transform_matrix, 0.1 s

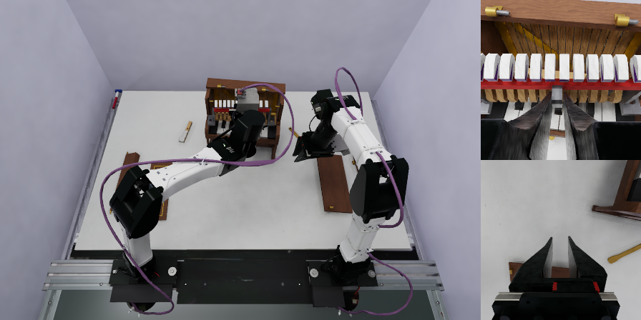R 338 -178 162, -2 15 -99, 99 11 0, 20. L 435 6 258, 98 3 -18, 3 -100 -1, 10. Camera -159 19 971, 51 -1 -86, 1 -100 1
right matrix: -0.113 0.993 -0.017 0.338 0.982 0.114 0.152 -0.178 0.153 0.000 -0.988 0.162; gripper: 0.020
left matrix: 0.178 0.029 0.984 0.435 -0.005 -1.000 0.031 0.006 0.984 -0.011 -0.177 0.258; gripper: 0.010

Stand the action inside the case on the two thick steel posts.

right matrix: -0.113 0.993 -0.017 0.338 0.982 0.114 0.152 -0.178 0.153 0.001 -0.988 0.161
left matrix: 0.169 0.022 0.985 0.440 0.008 -1.000 0.021 0.005 0.986 0.004 -0.169 0.259; gripper: 0.000
